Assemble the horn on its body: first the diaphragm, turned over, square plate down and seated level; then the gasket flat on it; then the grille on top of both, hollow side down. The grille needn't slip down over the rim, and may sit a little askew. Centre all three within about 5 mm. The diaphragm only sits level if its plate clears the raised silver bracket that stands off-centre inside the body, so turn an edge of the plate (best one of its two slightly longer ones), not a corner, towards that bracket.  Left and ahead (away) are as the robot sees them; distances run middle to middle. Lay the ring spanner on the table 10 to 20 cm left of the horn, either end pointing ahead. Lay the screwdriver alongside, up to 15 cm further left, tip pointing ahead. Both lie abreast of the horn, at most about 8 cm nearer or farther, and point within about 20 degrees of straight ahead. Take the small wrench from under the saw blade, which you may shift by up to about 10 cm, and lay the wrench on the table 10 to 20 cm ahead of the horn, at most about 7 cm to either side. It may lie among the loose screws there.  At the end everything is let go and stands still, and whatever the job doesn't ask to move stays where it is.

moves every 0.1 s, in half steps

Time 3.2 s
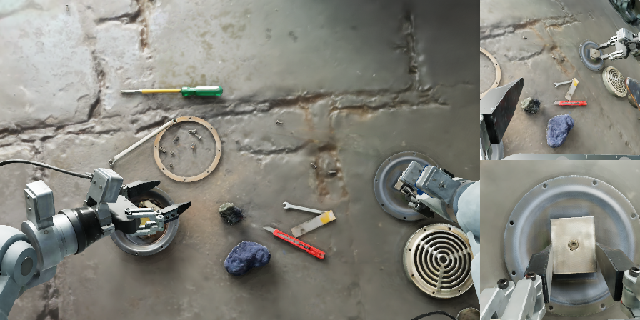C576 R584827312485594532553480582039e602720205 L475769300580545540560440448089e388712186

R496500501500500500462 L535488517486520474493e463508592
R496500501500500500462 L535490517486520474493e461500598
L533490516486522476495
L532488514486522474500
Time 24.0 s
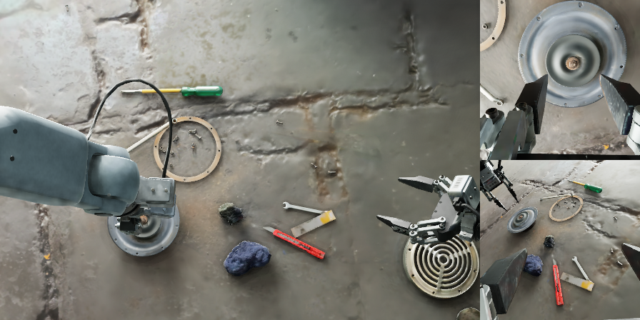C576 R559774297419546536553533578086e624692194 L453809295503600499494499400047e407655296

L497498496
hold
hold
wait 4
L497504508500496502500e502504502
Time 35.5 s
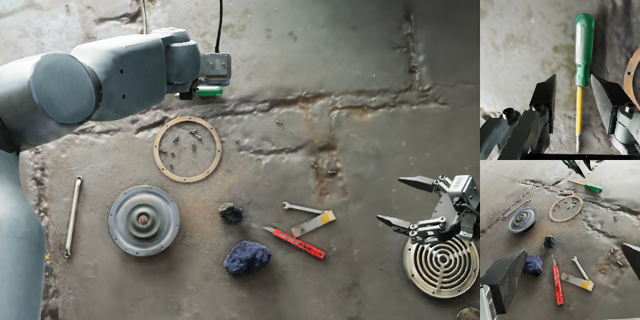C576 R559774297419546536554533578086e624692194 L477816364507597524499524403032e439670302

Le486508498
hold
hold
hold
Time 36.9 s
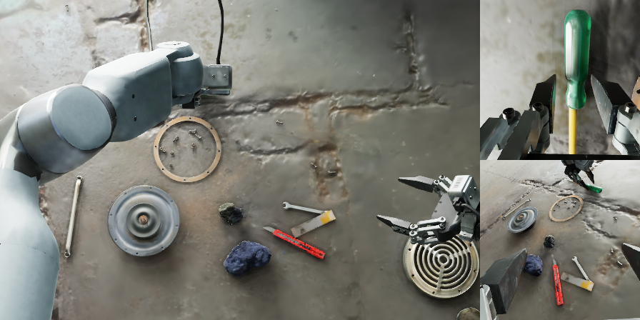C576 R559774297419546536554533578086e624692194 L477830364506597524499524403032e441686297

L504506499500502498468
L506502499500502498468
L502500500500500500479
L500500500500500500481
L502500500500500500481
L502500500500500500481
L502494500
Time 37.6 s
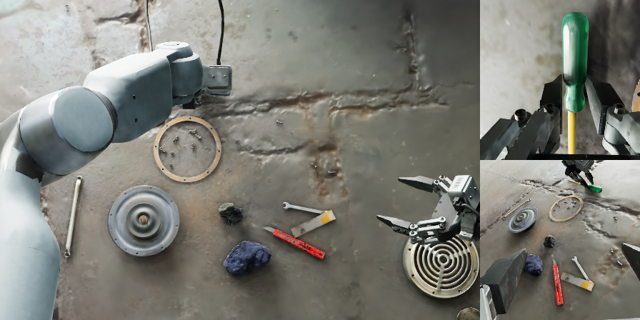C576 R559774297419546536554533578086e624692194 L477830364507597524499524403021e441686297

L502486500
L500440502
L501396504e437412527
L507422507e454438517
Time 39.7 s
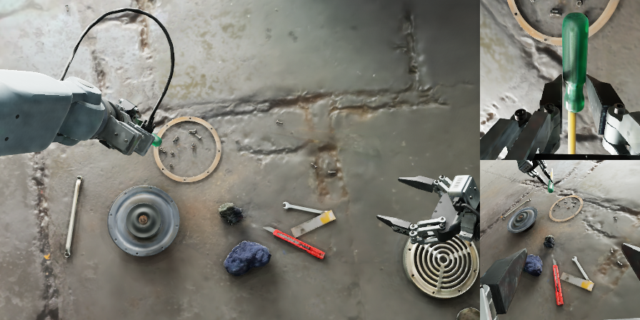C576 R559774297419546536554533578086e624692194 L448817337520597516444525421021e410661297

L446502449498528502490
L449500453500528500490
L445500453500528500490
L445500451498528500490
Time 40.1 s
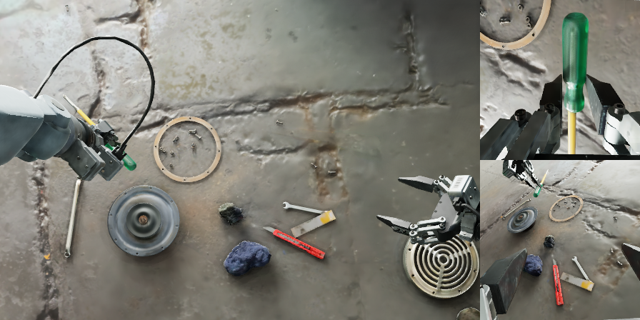C576 R559774297419546536554533578086e624692194 L438818327523597511428524435021e406658295

L445500453498528500490
L445500453500528502490
L445500453500528502490
L447500451500528500490
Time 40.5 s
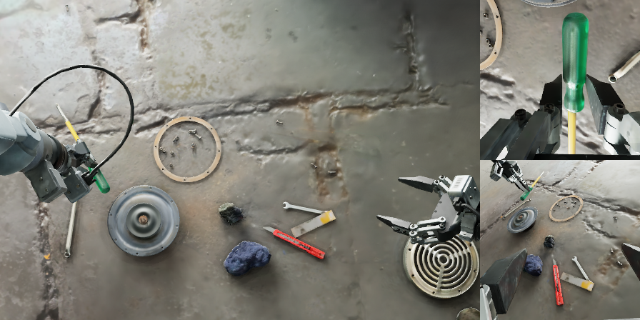C576 R559774297419546536554533578086e624692194 L427818317524597506416524452021e402656294

L445500453500526500490
L445500451498526500490
L445500453498528500490
L443500456500528502490
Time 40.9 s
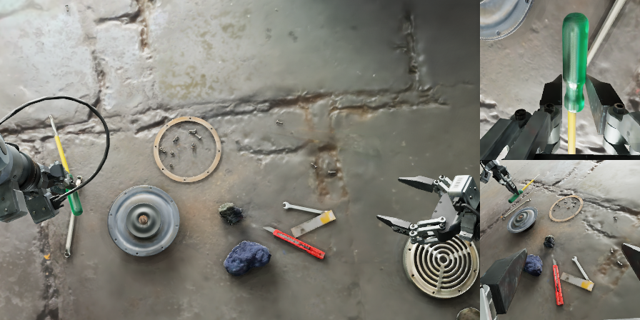C576 R559774297419546536554533578086e624692194 L417818307525597501408524470021e399655292

L441500456500528502490
L445500455500528500490e471500482
L443502456500526500490e465502479
L445502455500526500490
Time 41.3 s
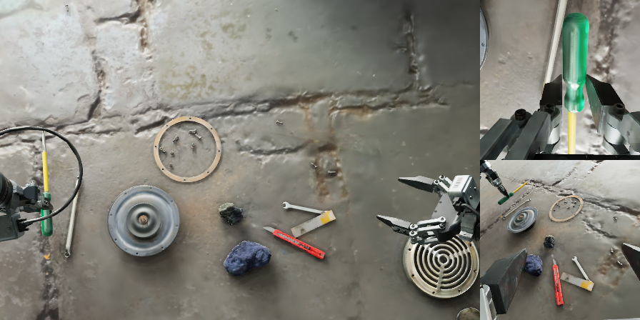C576 R559774297419546536554533578086e624692194 L406818297525597495404525491021e395656289

L449504457500526502490
L447506457500526502490e471506480
L458516463500520500490e468516476
L470526476500512500490
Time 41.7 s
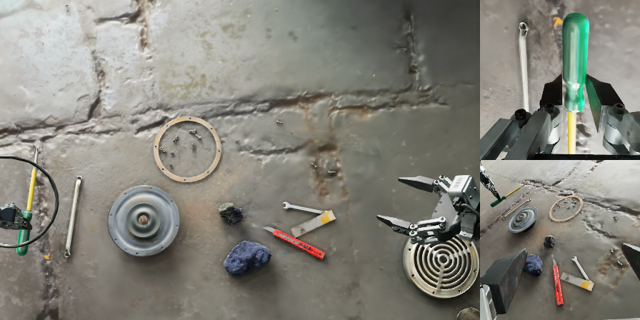C576 R559774297419546536554533578086e624692194 L396820289523597491403524507021e391658286

L489538492502506500490
L494548499
L500540500e497540490
L500528502e495528491
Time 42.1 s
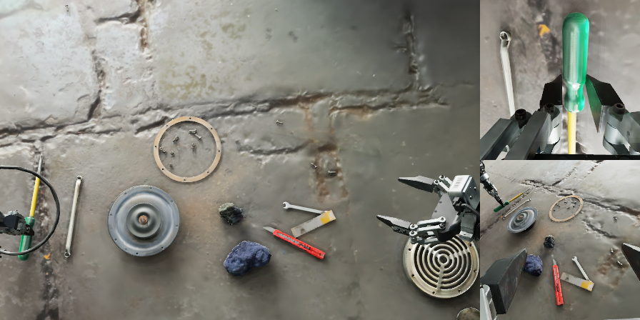C576 R559774297419546536554533578086e624692194 L395828288523597491403524509021e391666285

L499518504
L498512500
L500506502500500500514
L502502502500500500514
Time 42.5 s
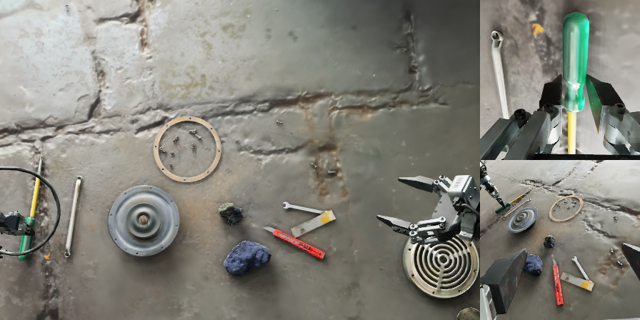C576 R559774297419546536554533578086e624692194 L395830288523597491403524508025e391668284

L502500502500500500512
L502500502500502500505
hold
hold
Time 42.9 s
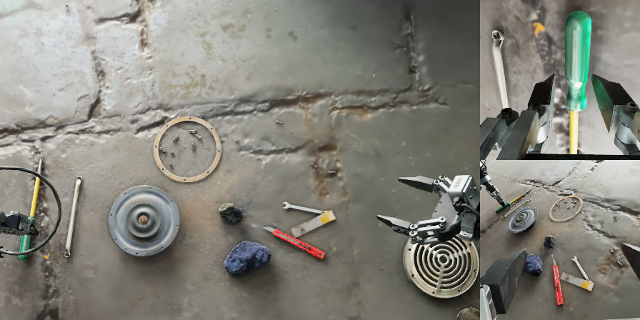C576 R559774297419546536554533578086e624692194 L395830288523597491403524509034e391667285

hold
L498494500
L498486500
L509458507500496500500
L520434511498494502500
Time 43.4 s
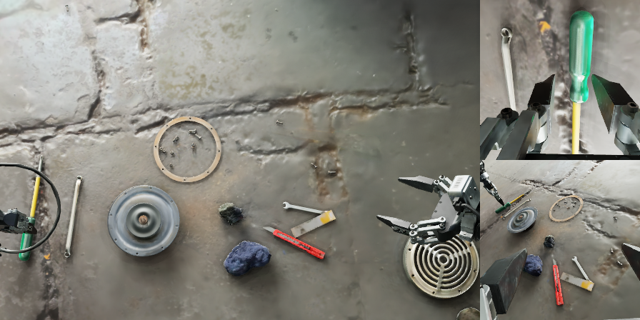C576 R559774297419546536554533578086e624692194 L396825289522597491403523508034e390663285

L542442524501490504500
L557458530501488504500e498452502
L547476516498494502500e496474499
L548486526500492502500
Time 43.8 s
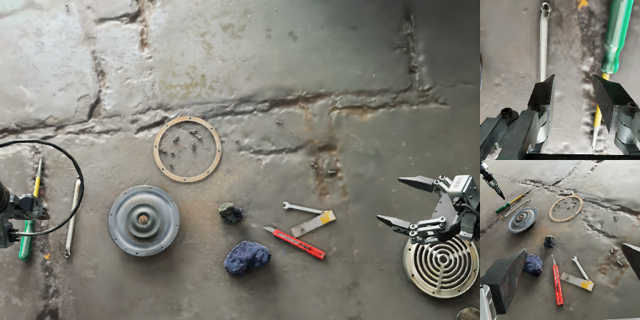C576 R559774297419546536554533578086e624692194 L404818294519598493402519501034e390654286

L551494529501486506500
L566492535501488506500
L568492535501488504500
L566492535501488504500
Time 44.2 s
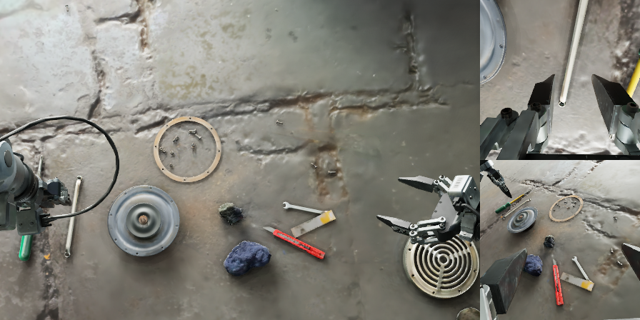C576 R559774297419546536554533578086e624692194 L416816301515599495402515491034e395653289

L564492535501488506500
L566492537501488506500
L566492537501488506500
L564492537501488506500
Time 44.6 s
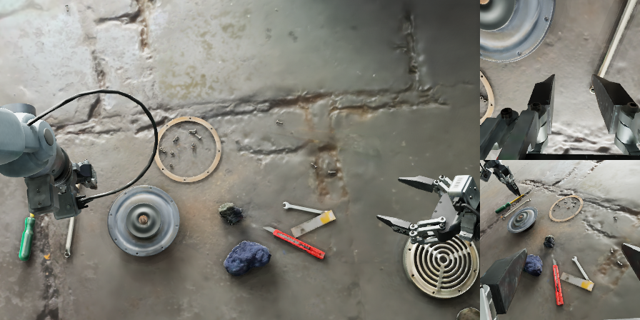C576 R559774297419546536554533578086e624692194 L428815308510599496402510481034e401653293

L564492535501488506500
L562496536501488506495e548502524
L559500534501488506495e552508523
L555508535501490508500
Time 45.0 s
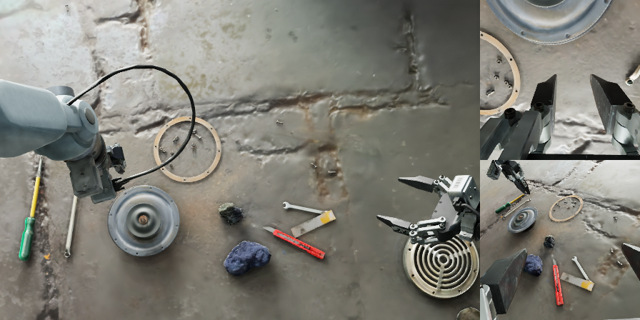C576 R559774297419546536554533578086e624692194 L440814315506600497404505472030e411654297

L555516535501488506500
L555518533503488506489
L543516530503490506490
L535514521501494504493
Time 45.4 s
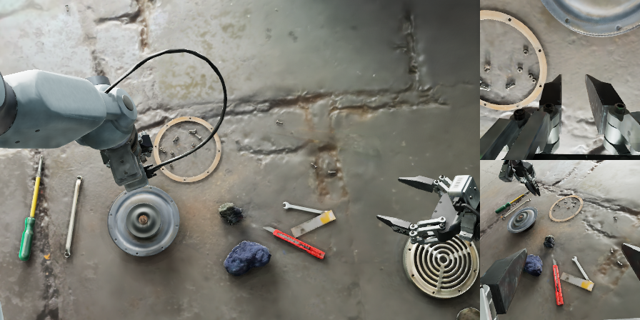C576 R559774297419546536554533578086e624692194 L450817321502600498406501465021e419658300

L518510514
L516508512500496502500
L516508512
L520506511500496502500
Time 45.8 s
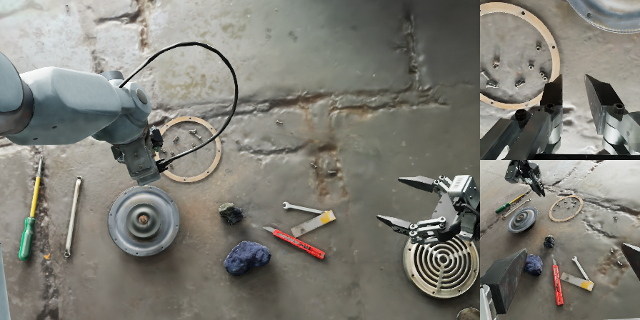C576 R559774297419546536554533578086e624692194 L454819323501600498407500462020e422661301

L513506508
L513506508
L511506508500496502500
L513506506
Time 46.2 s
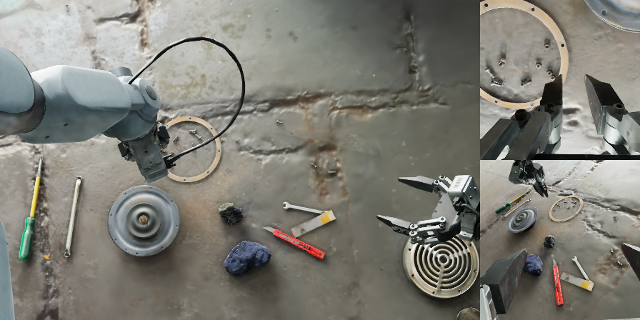C576 R559774297419546536554533578086e624692194 L457820325499600498408499460020e424663301

L513506506e497514496
L507504503e492512497
hold
hold
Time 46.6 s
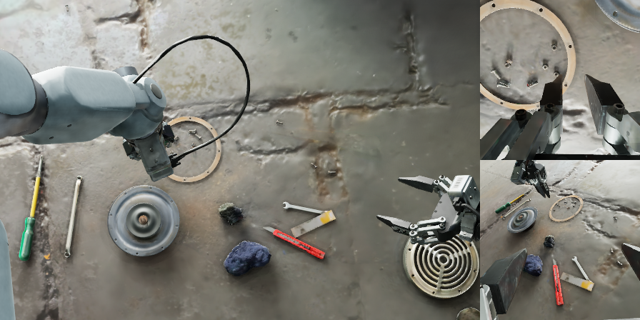C576 R559774297419546536554533578086e624692194 L458820326499600498408499460020e424665301

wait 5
L498518500
L500538500
L502548498
L502548500
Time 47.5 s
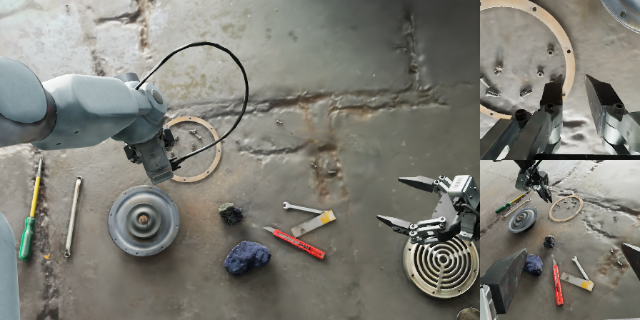C576 R559774297419546536554533578086e624692194 L457828325499600498409498460020e426670300

L500538502
L502528502
L504516501e493522493
L504510501e489518492
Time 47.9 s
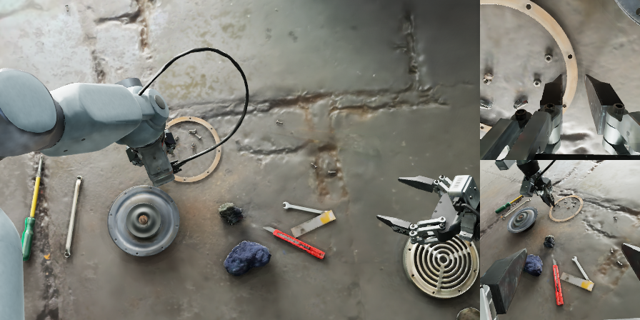C576 R559774297419546536554533578086e624692194 L457833326499600498408498460020e427676299

L502506500500498498480
L502504500500498500480
L504504499500498500489
L504502497500500500493
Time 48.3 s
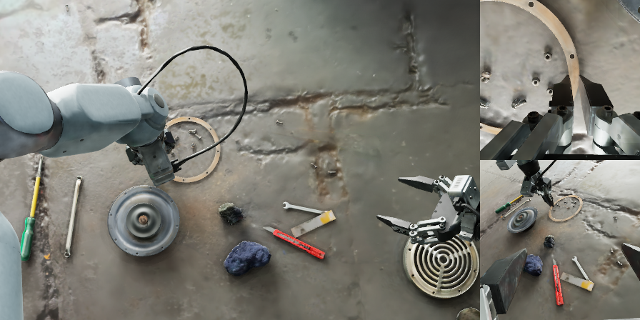C576 R559774297419546536554533578086e624692194 L457833326499600498409498459008e426677298

L504502497500500500493
L504502497500500498493
L504496497
L504488497
L504450499
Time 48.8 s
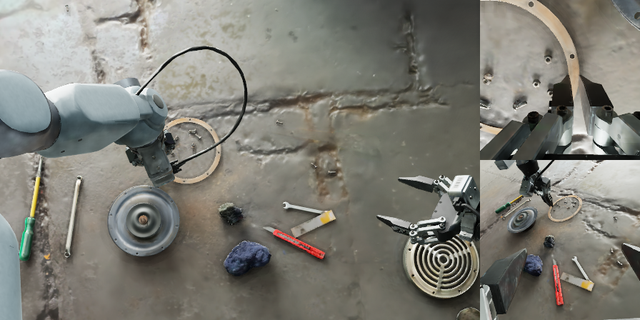C576 R559774297419546536554533578086e624692194 L457831325499600498409498459009e425674298

L503416504
L505400503
L508400497
L505440495
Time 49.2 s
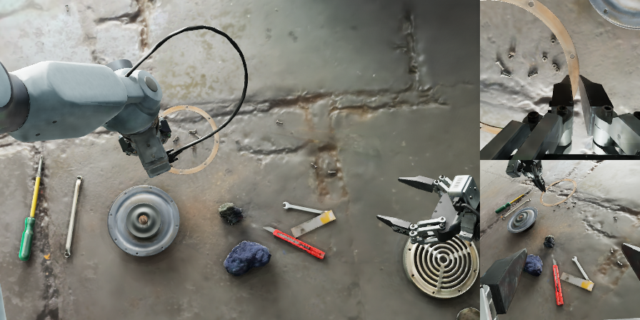C576 R559774297419546536554533578086e624692194 L457813326499600498409499459009e419661300

L504480497
L501500494
hold
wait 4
L492502485e498496500
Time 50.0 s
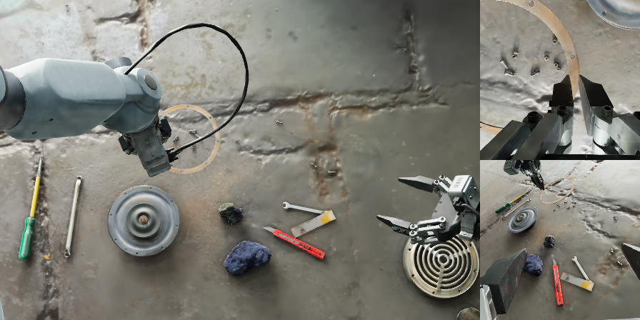C576 R559774297419546536554533578086e624692194 L458812325500600498409499459009e418658300

L468510446502502502493e488486498
L437514396e477476493
L418512350e471468492
L416500334e468468490
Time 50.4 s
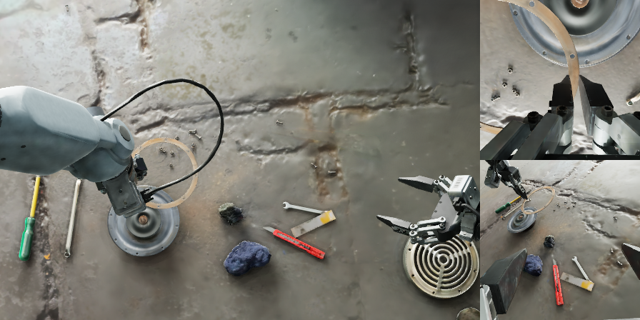C576 R559774297419546536554533578086e624692194 L445814305499600501409499459009e414654299

L432488348e472472490
L459486395494500499493e481480493
L487490451e493490497
L499496494
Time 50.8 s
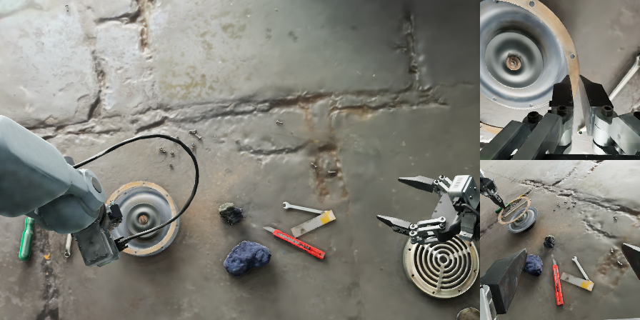C576 R559774297419546536554533578086e624692194 L438812287499600497409498459009e411651297

L503498504
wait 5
L500516502
L498530502498500500493
L498524498
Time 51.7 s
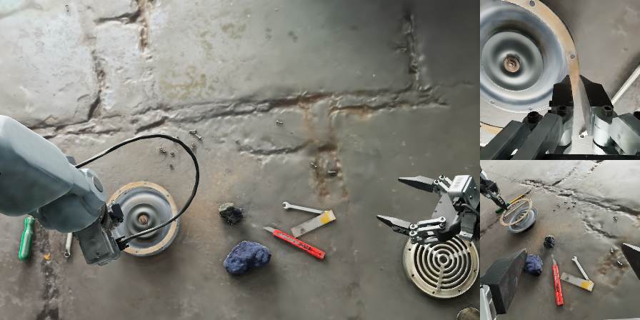C576 R559774297419546536554533578086e624692194 L437815288499600497409498459009e411653298

L500522500
L502524500498500500493
L500524498
L498516502
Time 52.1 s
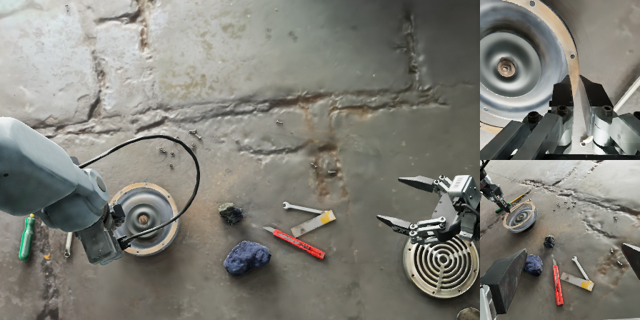C576 R559774297419546536554533578086e624692194 L437819288499600496409498459009e412657298

L500514500
L502514498
L502512498
L500512498
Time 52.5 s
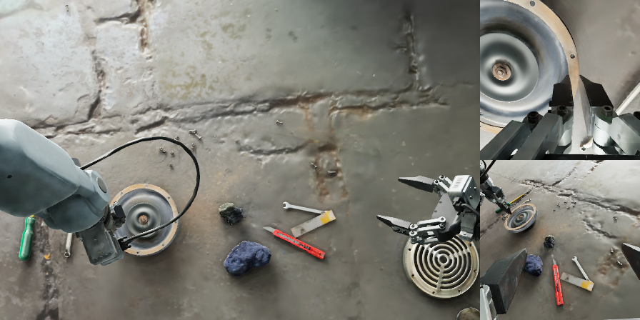C576 R559774297419546536554533578086e624692194 L437822288499600496409498459009e413659298

L502512500
L502512498
L502510498
L502506498
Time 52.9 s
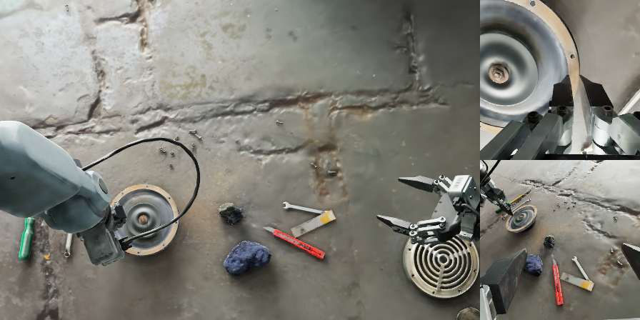C576 R559774297419546536554533578086e624692194 L437823288499600496409498459009e413660298

hold
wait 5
L500500500498500500514
L500500500498500500510
L498500502500500500507
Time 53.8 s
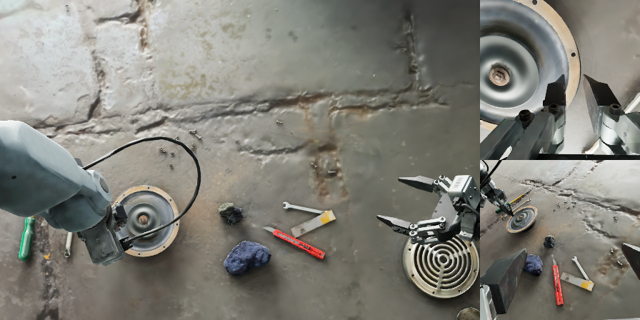C576 R559774297419546536554533578086e624692194 L438824288499600495409497459017e414661298

hold
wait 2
L498492500
L498486500
L512458502498496498500
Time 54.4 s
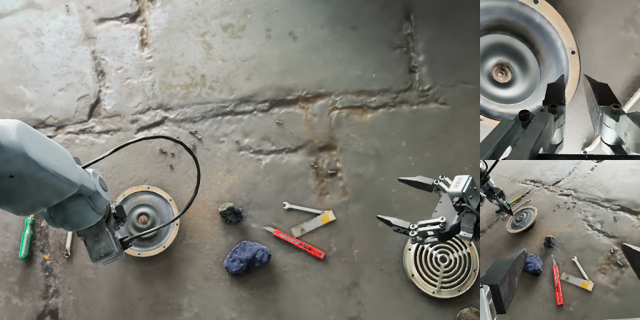C576 R559774297419546536554533578086e624692194 L438821288499600495409497459017e413659298

L525434503497492496500
L552444509495488493500
L568466509492484489500
L548484509497488492500
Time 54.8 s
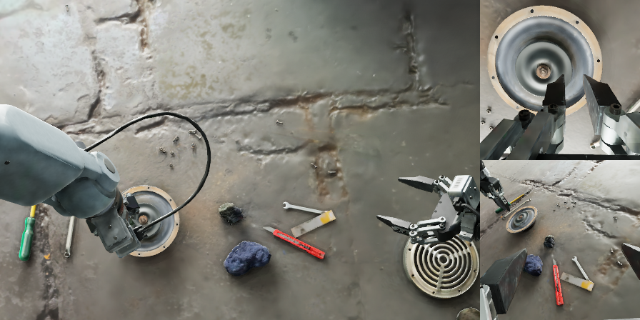C576 R559774297419546536554533578086e624692194 L447812289505600491413500451017e411652298

L544496512497486492500
L560504510493482491500
L573508514492482489500
L573510514492482489500
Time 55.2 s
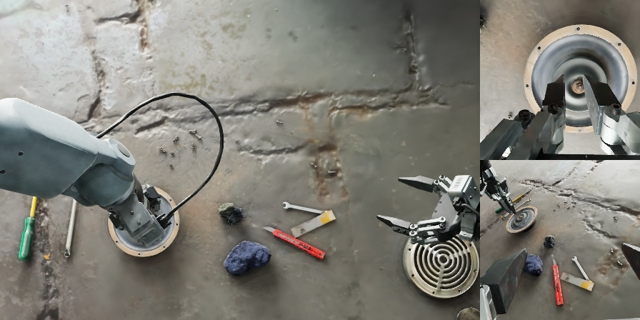C576 R559774297419546536554533578086e624692194 L460813291513598488420503440017e412655298

L570510512492480489500
L573508514492480489500
L572508512492480489500
L573508514492480489500
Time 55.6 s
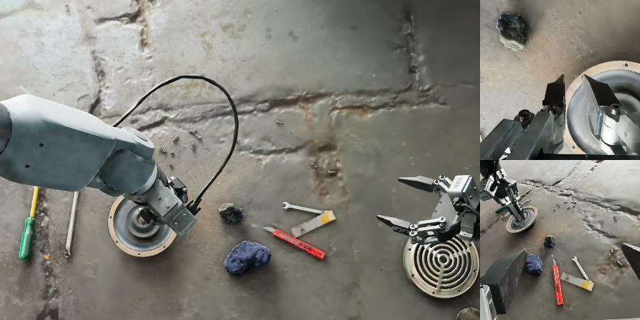C576 R559774297419546536554533578086e624692194 L474814293523596485431505428017e414662298

L572510512492480489500
L572510512492482489500
L572508510492482489500
L570508512493480491500
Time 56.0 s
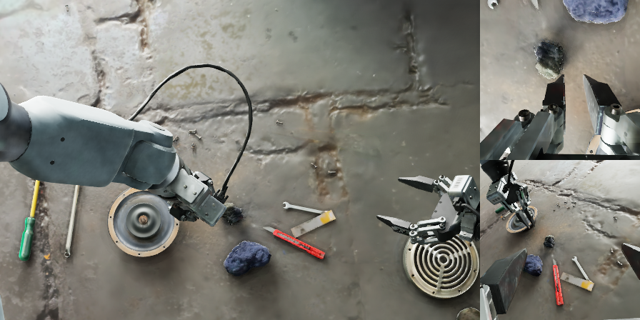C576 R559774297419546536554533578086e624692194 L489816296532593483442505419017e417668298

L572510512492480489500
L572510512492480489500
L570510512492480489500
L573508514492480489500
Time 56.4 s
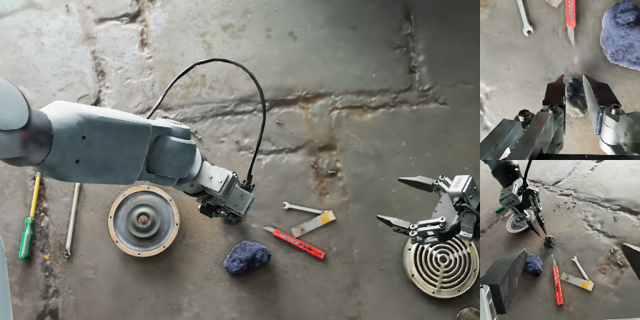C576 R559774297419546536554533578086e624692194 L503817298542589483455504411017e420676297

L573508514492480489500
L573508514492480489500
L542506508497488494500
L535506507497490494500
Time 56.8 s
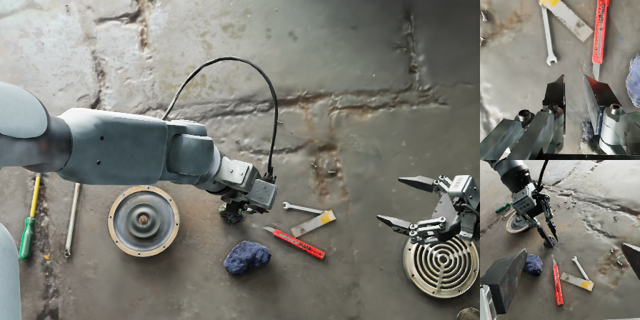C576 R559774297419546536554533578086e624692194 L515819300549586485466503406017e424682296

L543504506495488493500
L547504505495488493500
L527504504497492496500e501524490
L521504505498494498500e499522490
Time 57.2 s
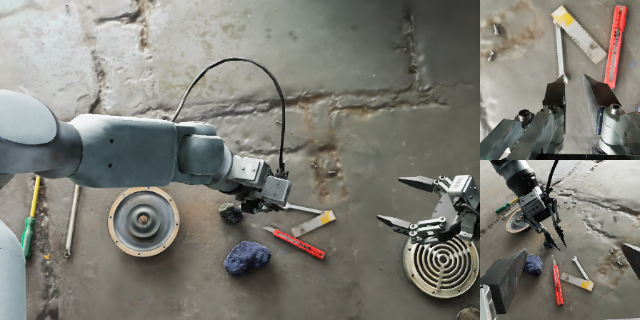C576 R559774297419546536554533578086e624692194 L522819301553584486472501404017e426686295

L523502503497494496500
L523502505497494496500
L521502503497494496500
L516502502497496496500
